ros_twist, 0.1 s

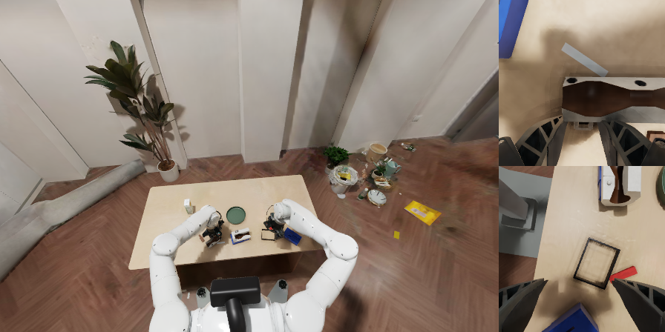R 447 -208 125, -1 18 -98, 97 24 4, 70. L 507 149 16, 1 0 -100, -59 81 -1, 30. Camera -78 -30 1257, 68 -5 -73, -7 -100 0

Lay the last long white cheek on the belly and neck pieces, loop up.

right_twist: {linear: {x: 0.000, y: 0.000, z: 0.000}, angular: {x: 0.00, y: 0.00, z: 0.00}}
right_gripper: {position: 0.070}
left_twist: {linear: {x: -0.001, y: -0.009, z: 0.000}, angular: {x: -0.03, y: 0.03, z: 0.02}}
left_gripper: {position: 0.030}
